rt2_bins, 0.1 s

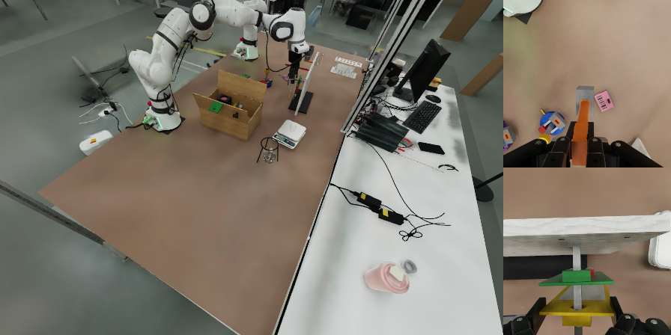R 573 19 208, 20 0 -98, 11 -99 2, 76. L 328 416 336, 6 -8 -100, 82 57 0, 15. Camera 847 -1159 868, -23 55 -81, 88 47 7

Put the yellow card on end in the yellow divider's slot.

0 128 128 128 128 128 128 151 128 128 128 128 128 128 255
